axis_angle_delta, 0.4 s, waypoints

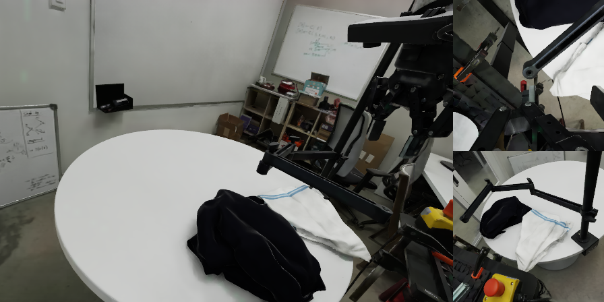R 334 16 346, -12 -13 -98, 75 -66 0, 62. Camera 379 456 408, 44 -80 -40, -78 -56 27

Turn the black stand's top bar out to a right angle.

position: -0.1 0.1 -0.1; rotation: 0.53 0.04 0.85 0.3; gripper: 6.1
